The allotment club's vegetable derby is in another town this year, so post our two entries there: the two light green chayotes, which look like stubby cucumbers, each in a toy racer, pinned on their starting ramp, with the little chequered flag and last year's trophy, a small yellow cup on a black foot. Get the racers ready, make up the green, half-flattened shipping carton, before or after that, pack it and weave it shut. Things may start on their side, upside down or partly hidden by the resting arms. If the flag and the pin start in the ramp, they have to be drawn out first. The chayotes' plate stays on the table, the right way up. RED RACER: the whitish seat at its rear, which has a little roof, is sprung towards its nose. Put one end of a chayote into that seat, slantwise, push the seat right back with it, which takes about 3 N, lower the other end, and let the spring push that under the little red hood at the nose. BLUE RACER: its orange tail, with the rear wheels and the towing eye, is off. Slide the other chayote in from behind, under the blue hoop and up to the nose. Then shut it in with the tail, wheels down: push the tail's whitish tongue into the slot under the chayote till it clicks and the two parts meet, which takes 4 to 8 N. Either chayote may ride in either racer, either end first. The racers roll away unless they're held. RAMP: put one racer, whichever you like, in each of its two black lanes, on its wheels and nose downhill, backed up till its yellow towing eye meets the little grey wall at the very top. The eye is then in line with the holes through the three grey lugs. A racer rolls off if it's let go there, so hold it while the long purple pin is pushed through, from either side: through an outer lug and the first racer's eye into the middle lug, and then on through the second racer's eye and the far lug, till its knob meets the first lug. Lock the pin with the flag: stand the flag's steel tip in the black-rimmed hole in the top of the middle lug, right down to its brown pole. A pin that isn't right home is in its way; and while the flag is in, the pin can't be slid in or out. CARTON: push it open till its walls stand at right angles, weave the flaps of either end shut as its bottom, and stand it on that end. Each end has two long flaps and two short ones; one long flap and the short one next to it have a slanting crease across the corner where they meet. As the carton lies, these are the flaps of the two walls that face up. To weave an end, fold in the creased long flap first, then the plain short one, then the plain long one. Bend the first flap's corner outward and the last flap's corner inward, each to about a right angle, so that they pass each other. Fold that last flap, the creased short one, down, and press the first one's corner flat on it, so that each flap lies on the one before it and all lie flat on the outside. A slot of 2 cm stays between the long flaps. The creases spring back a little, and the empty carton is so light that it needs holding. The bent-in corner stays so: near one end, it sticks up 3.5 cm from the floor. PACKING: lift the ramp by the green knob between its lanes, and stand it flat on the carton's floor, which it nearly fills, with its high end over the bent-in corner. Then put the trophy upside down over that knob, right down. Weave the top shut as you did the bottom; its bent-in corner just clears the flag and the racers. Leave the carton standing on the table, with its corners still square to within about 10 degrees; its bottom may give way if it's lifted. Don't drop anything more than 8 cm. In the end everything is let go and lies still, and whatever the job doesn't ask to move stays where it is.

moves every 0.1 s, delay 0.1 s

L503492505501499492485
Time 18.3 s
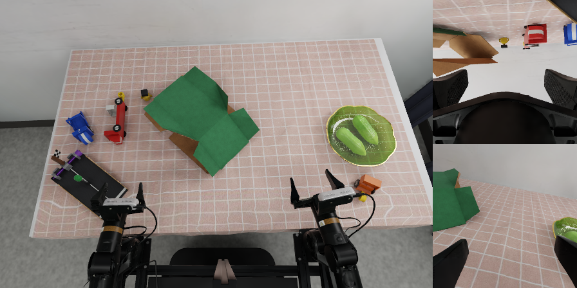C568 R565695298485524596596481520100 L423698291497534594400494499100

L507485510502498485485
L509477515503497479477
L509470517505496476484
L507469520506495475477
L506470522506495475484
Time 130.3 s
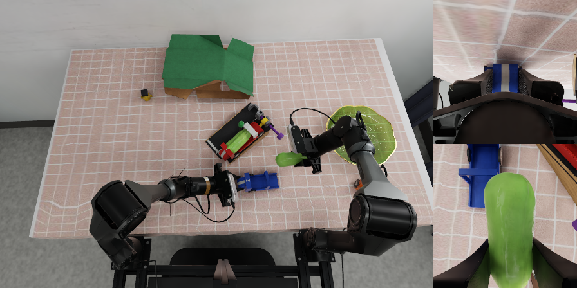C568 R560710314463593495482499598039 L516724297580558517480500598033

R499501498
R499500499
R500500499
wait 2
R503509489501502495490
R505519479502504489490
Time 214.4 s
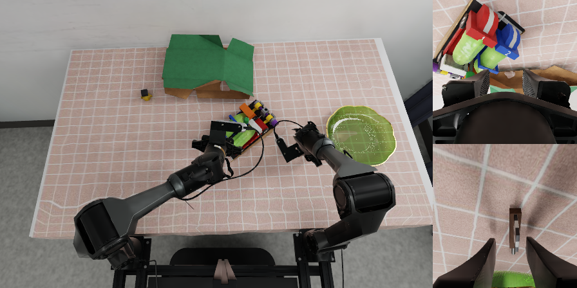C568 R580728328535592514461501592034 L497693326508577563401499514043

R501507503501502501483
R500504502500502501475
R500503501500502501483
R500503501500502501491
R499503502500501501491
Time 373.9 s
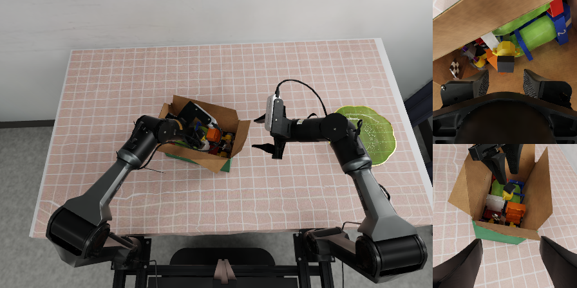C568 R522673322432569524508475597065 L479687331534587536427500569045

R490518498504484487500 L476474475503486499500
R491515499503487490500 L479482479502487499500
R487519501502492493500 L478487476503487499468
R482524502501495496500 L476488473503485498468
R485519502500497498500 L472487470505482497469
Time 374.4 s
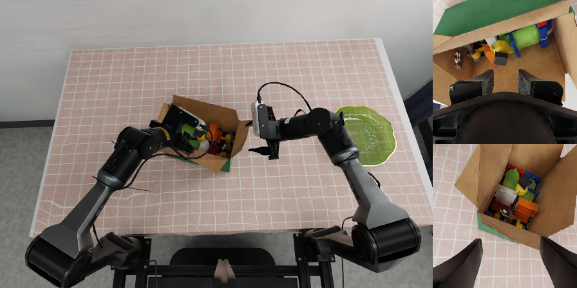C568 R518679321437576515489472595065 L471678323530584546417500555024

R493513503 L471485472507481496484
R495505503497503500500 L479490483506487497500
R493500502494507500500 L489494493504493498500
R491497503492510501500 L496497499502498500500
R490494504491511501500 L498498500
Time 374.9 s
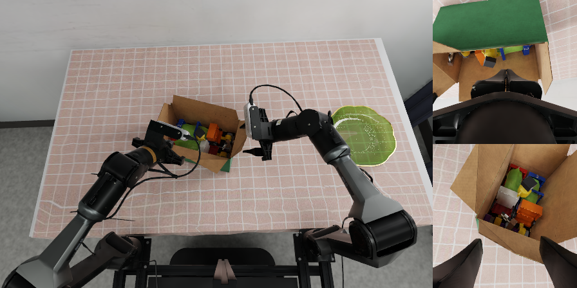C568 R515682321438577514491475596065 L463674314524580555408501539000

R484494507489514502500 L499498500
R478495508486517503500 L499498500
R476500509488515503495 L499497500
R477503511491513502495 L498497500
R482506511495508501492 L498498500
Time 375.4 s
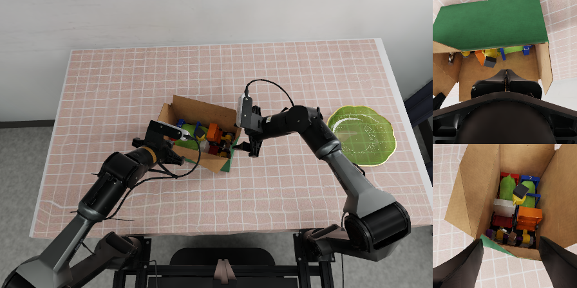C568 R508680323438577513510491599063 L463674314524580555408501539000

R487507511497505500494 L498498500
R491508509499502500493 L498498500
R493507508501500499500 L498498500
R494508508503498499493 L498497500
R494508508504496499494 L499498500
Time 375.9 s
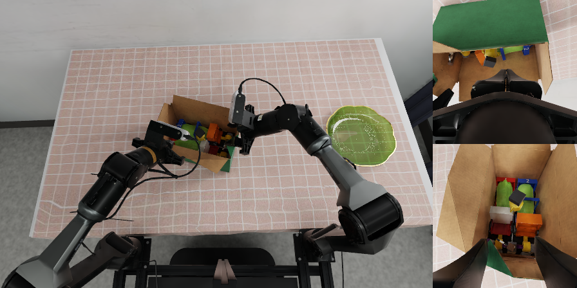C568 R504682325438577513514494599051 L463674314524580555408501539000

R495509508507492498491
R496509507510489498493
R496507506508492498500
R497505505505496499500
R498504503
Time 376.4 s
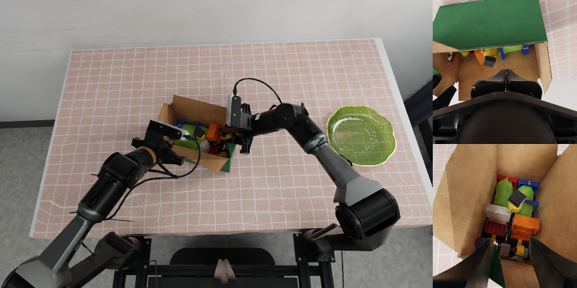C568 R503684327438577514503485599041 L463674314523580556408500539000

R498504503
R508493501 L513499495501501499500
R518481499 L527499490501502498500
R523475498 L532499489501502498500
R525475498499504501500 L535502488501502498500
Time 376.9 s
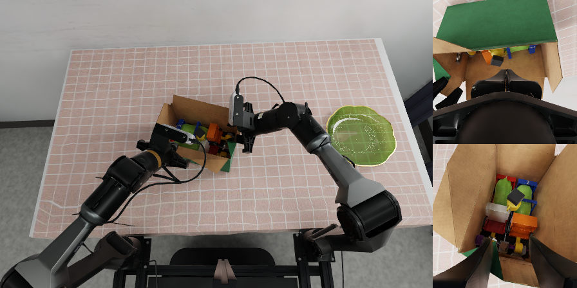C568 R505681327438577514504485599041 L468674312525579556409500541000

R525479498498508502500 L537506488
R525482499497511503500 L540508487500502499500
R517489498497508502500 L527506492
R515495498496509502500 L526509491500502500500
R515497498495512503500 L529512487500502501500
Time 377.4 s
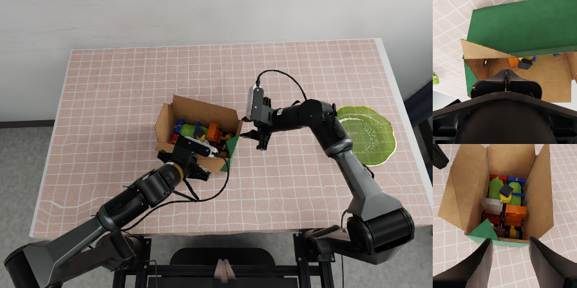C568 R515674327438576520513486598041 L481676305528579555410501544000

R518497498495515504500 L535517483499503501500
R512497500497511504500 L524514489
R515496502497514505471 L522520496499501501500
R520495503496518506471 L523528501500502502500
R517495503496515505484 L518525501
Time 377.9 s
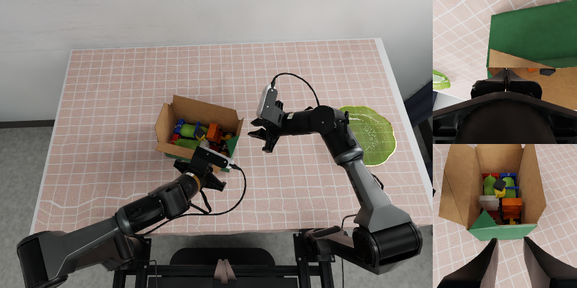C568 R521673326439575526530492595020 L492681300530579554412501547000

R519495504496517505487 L507527502
R522495503496518506488 L497527504
R517496503497515505500 L495523504
R509496502498509503500 L494520509
R503498502499504502500 L494518512
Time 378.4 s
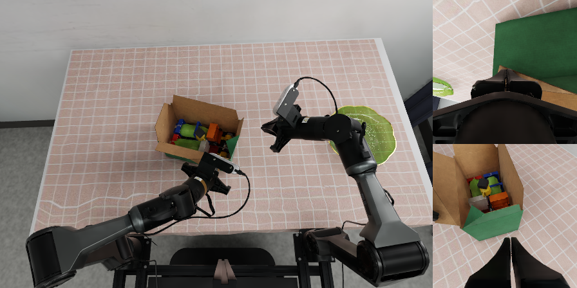C568 R529671326441572535550499587000 L494690300531578554413501549000

R501499502 L492519513
R501499501 L493516510499499503500
L495512506499500503500
L495510504499499503500
L495509504499499503500
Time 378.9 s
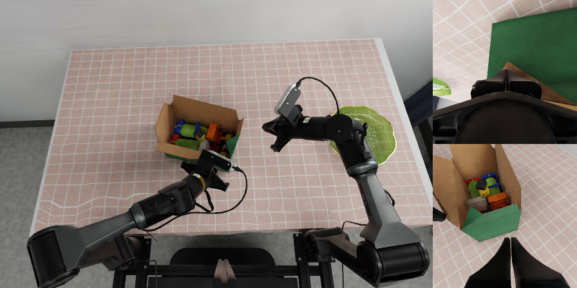C568 R530671326441572535551500586000 L494693303532578554413502549000

L495509503499499503500
L495507500499499503500
L494505497499499503500
L494504495499499503500
L493503494499499504500
L494500493499499503500
L494499493
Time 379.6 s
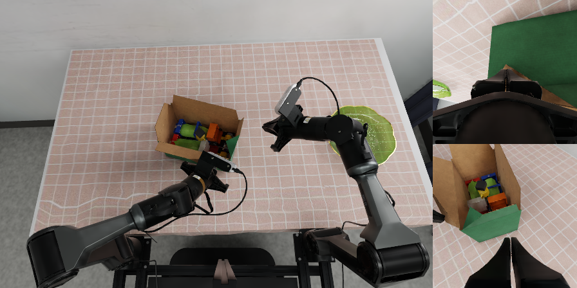C568 R530671326440572536552500586000 L493693302531579554413501549000

L495499495
L496500497
L496501499
L496501499
L496501500
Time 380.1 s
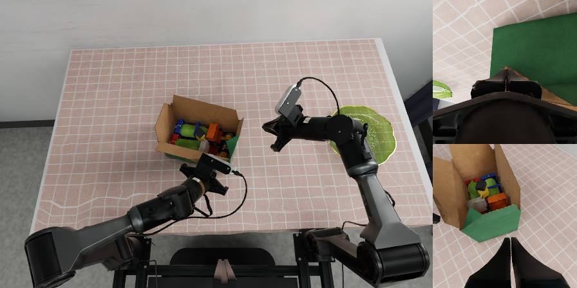C568 R530671326440572536552500586000 L493692300531579553413501549000

L496501500
L496501500
L496501500
L496501500
L496501501
L496501501
L497501500
L497501500
L497501501
L497501501
L497501501
L497501500
L497501500
L498501501
L498501501
L498501501
L498501500
L498501500
L498501501
L498501501
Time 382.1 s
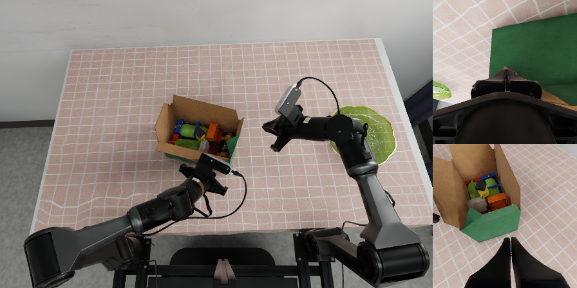C568 R530671326440572536552500586000 L492692300530579553412500548000

L498501501
L486491499502498498500
L474481497504497495500
L464477496505496494500
L460478496505495494500
L465483497504496496500
L465496503501493501500
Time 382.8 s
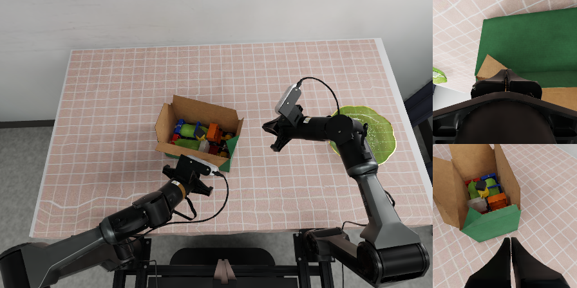C568 R530671326440572536552500586000 L482684299534573559411505545000

L463508509498491505500
L473511507497493505500
L486520512496495505500
L497528518495497505500
L501525516496498504500
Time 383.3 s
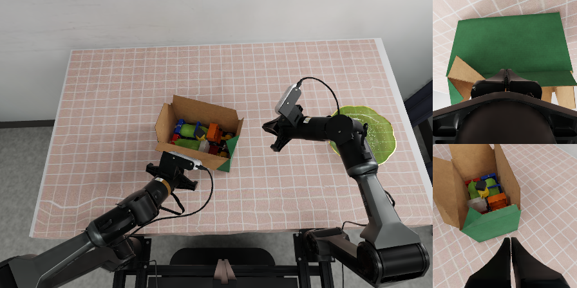C568 R530671326440572536552500586000 L471686303525575562407501536000

L505504515497499502500
L506482515
L508473525
L508476531
L510488537
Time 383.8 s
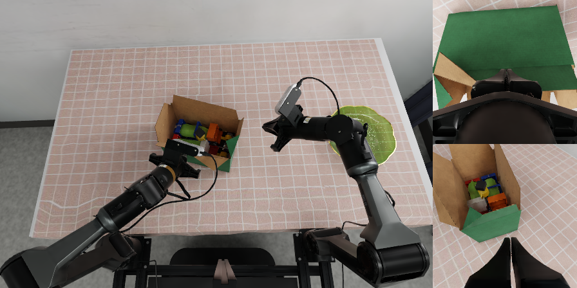C568 R530671326440572536552500586000 L472684311521577560406499534000

L511497540
L512510538
L512519537
L511525528
L509528520
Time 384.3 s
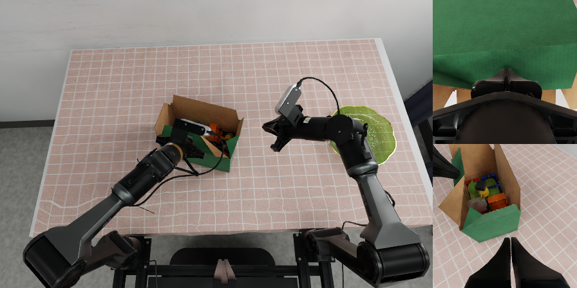C568 R530671326440572536552500586000 L475687324520578559406498534000

L507520512
L503514506
L498490501
L495469498
L479457505496500501500
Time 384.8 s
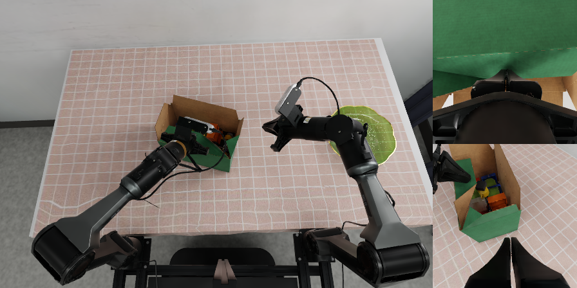C568 R530671326440572536552500586000 L477690328521577560406499535000

L465450512493500501500
L459463515492501502500
L461476514491502502500
L464486514491502502500
L476493511492501502500
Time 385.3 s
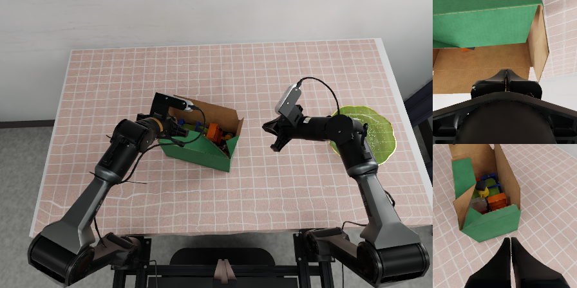C568 R530671326440572536552500586000 L462673333518582554406498534000

L475498512493501501500
L471501514492501501500
L465503517492501502500
L476503513494501501500
L489516511496501500500
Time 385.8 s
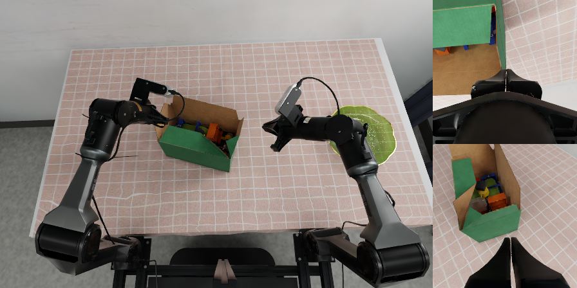C568 R530671326440572536552500585000 L448672339514588545406498534000

L498529512497501499500
L501536513
L514525508
L526510502
L535505498
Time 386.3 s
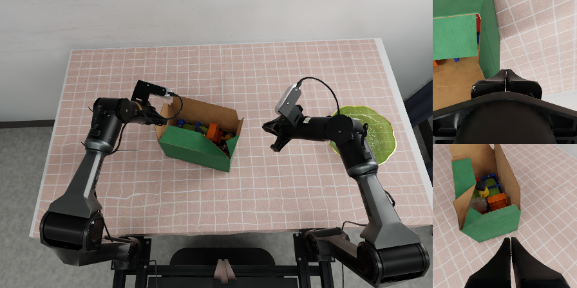C568 R530671326440572536552500585000 L448682342514590541406499535000

L537509496
L533518497
L530526497
L521530498
L515532499
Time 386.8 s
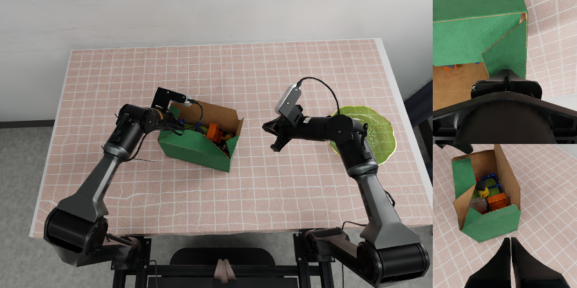C568 R530671326440572536552500585000 L460686339514590542406498535000

L509523501
L506515501
L505491499501500498500
L504471497503500498500
L510453505508501496500
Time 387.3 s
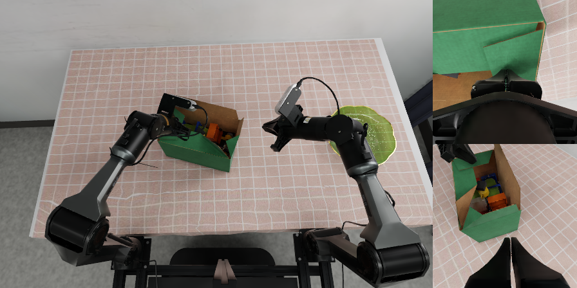C568 R530671326440572536552500585000 L462690338515589543406499535000

L517440515512501494500
L524448523511501494500
L527462526508500496500
L529475527504500497500
L531489528
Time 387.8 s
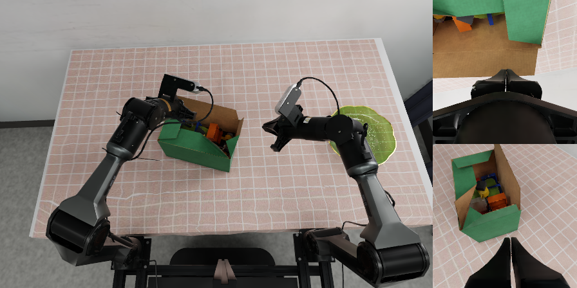C568 R530671326440572536552500585000 L470671346521581555407500536000

L533496528
L533500527
L528514523497499500500
L523527518494499502500
L519534515493499503500
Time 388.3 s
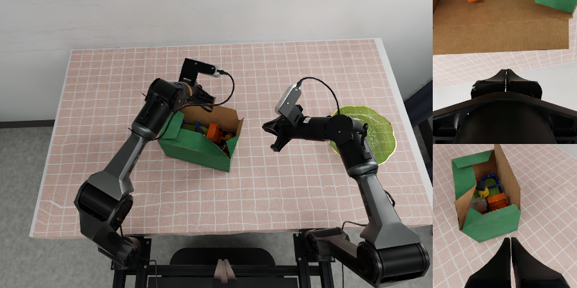C568 R530671326440572536552500585000 L483671356521581554407501536000

L514539513493499503500
L509540513494499502500
L506536512496500502500
L503512500
L499493487
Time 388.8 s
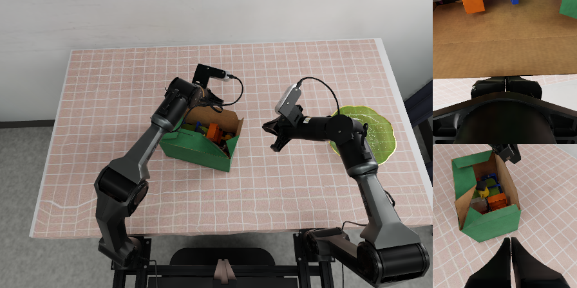C568 R530671326440572536552500585000 L487685360517587547406500535000

L496488474
L494488465
L493498462
L493508463
L495521469
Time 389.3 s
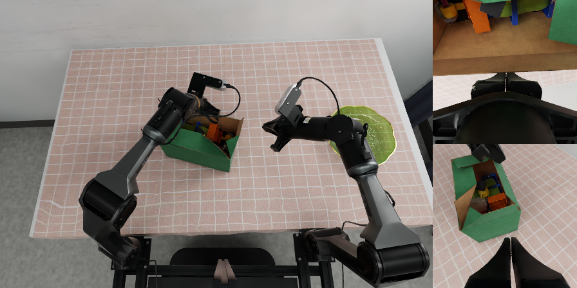C568 R530671326440572536552500585000 L484682349516587546406499535000

L496529475
L499532484
L500532490
L501523494
L502516496
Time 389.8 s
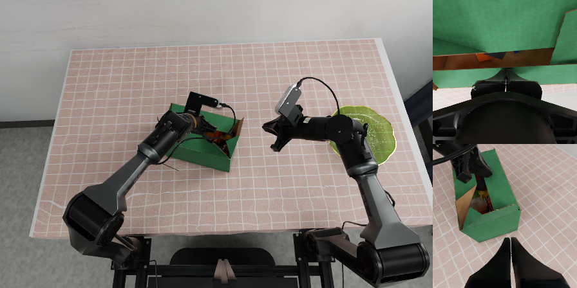C568 R530671326440572536552500585000 L482691341517586548406499535000

L501498488498500500500
L500483480499499499500
L499472466503499498500
L498464459508499496500
L498468458510500495500
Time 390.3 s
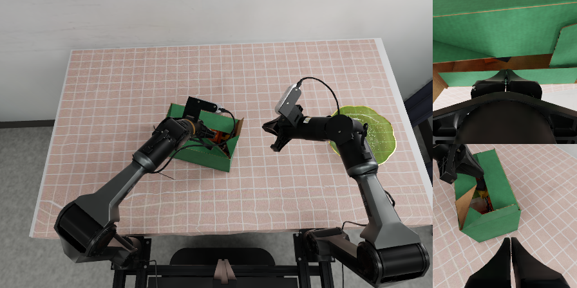C568 R530671326440572536552500585000 L481686334518584550406500535000

L499475460510500495500
L500481467509500495500
L508491468509501495500
L513499469509502495500
L515503471508503495500
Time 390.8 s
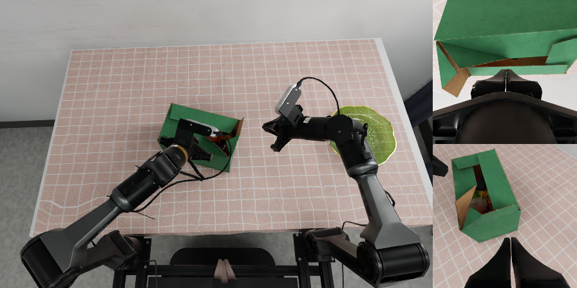C568 R530671326440572536552500585000 L481677317523576560407500536000

L511502483505502496500
L512504490503502497500
L513507493502502499500
L514509493
L513510494501502500500
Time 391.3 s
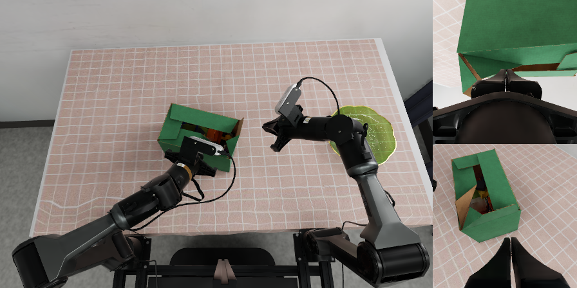C568 R530671326440572536552500585000 L485679310527572564407500538000

L512510496
L511510496
L510510497500502500500
L509510496
L509510496500503500500
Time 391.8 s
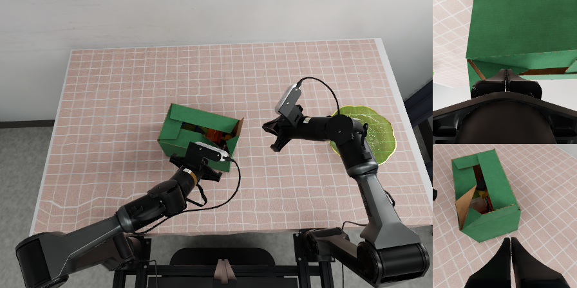C568 R530671326440572536552500585000 L488681308527571565408500539000

L508508497
L507506499
L506505500
L505504500
L504504500
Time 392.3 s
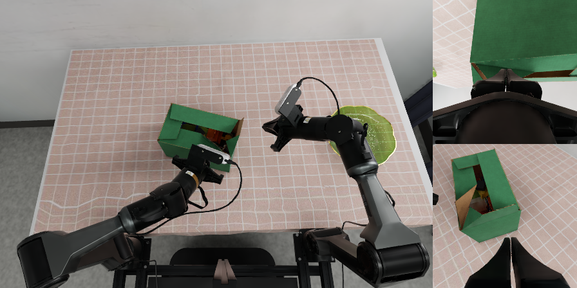C568 R530671326440572536552500585000 L489683307528571564409500540000

L504504500
L504504500
L504504500
L504504500
L503503499
L502502499
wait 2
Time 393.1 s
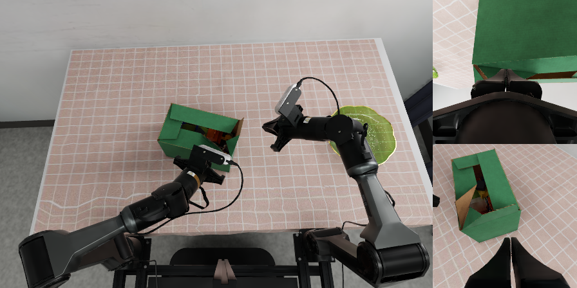C568 R530671326440572536552500585000 L490684307529571564409500541000

hold
R489510504497500494500
R479520508493500489500
R479520509493500489500
R479525512495501490500
R477527514497501491500
R477526514498500492500
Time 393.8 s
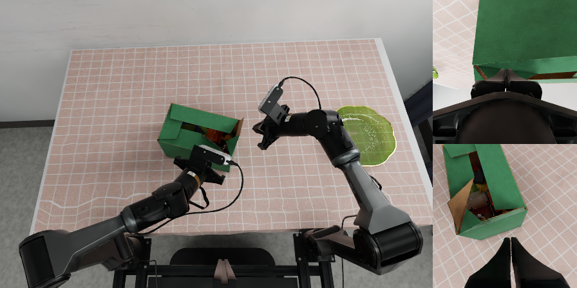C568 R523678328449581530552502585000 L490684307529571564409500541000

R472513513499500495500
R468499512
R464498512
R462504512
R466516511
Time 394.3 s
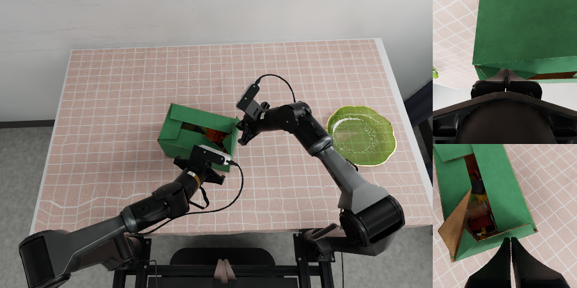C568 R511682332453584528552501585000 L490684307529571564409500541000

R469524511
R478528509
R485529507
R492522504
R495516502
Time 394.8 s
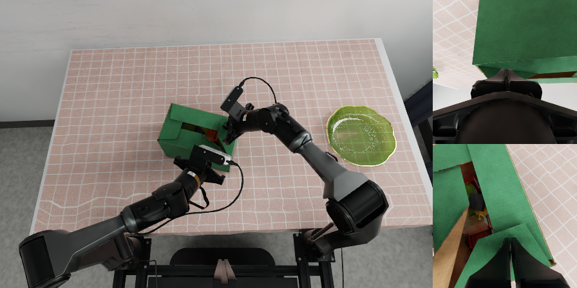C568 R502690336453583529553500585000 L490684307529571564409500541000

R497512500
R498511499
R507500495499499500500
R517489492
R517487492
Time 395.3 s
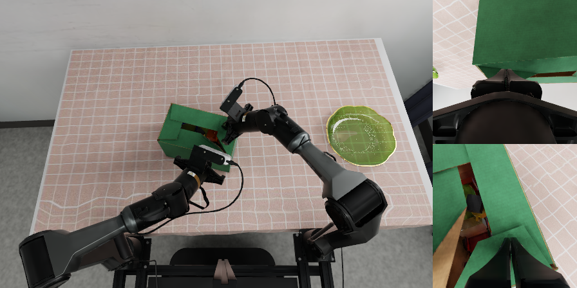C568 R502691336453583530553500585000 L490684307529571564409500541000

R525484491499499503500 L503499506498500501500
R532484489499499505500 L506498511497500502500
R536484487500499506500 L508495514496500502500
R536483484501499507529 L507498515497500501500
R536482481503499508529 L505504515
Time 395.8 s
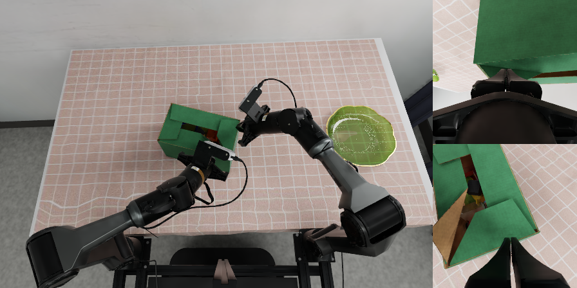C568 R514685332448581529554504584005 L492684310528574562409499542000

R533483481503498509519 L504508514
R531482479506498510531 L510501516
R530480476508499511529 L515494519
R526482477509499510515 L515490519
R524481476512500511500 L517498520
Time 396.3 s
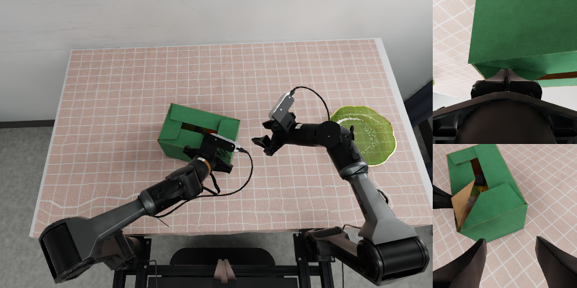C568 R528679325439571536555506583056 L496687316526575560409498542000

R524480475514500512500 L518505521
R515485481511500508500 L516513518
R504490489507498504500 L512517514
R498495494503497501500 L507511509
R499497496 L503508506
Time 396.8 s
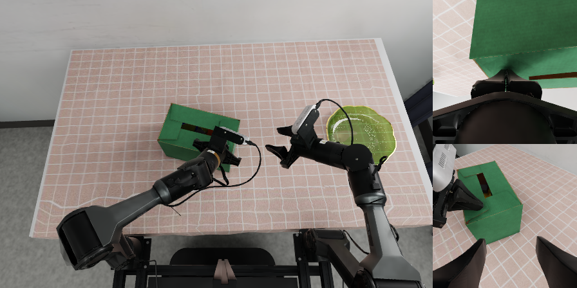C568 R535674318433558546557500582057 L502691322528574561410499543000

R499498497 L499506503
R499498497 L497506501
R498498496 L488494500498497501500
R498498496 L480482499499496501500
R498498496 L477479498499496501500
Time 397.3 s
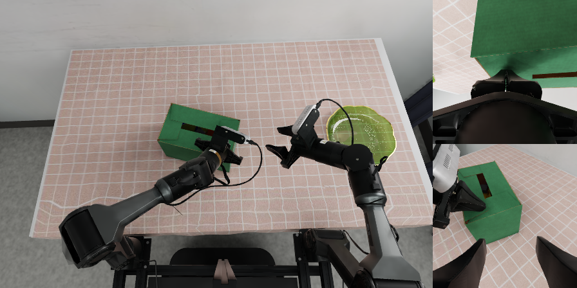C568 R535673319433558547557499582057 L502691322528574561410499543000

R498498496 L470474498500496500500
R498498496 L464473499500496499500
R499498497 L458474499500495499500
R499498498 L468484498500496500500
L468486495500496500529
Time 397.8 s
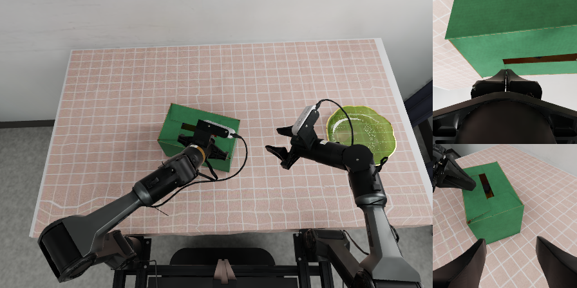C568 R535673318432558546556499583057 L490682323526574563408499538000

L465485493500496500529
L458482491500495500519
L469487493499496500500
L469488490499497500529
L466487487499497500529
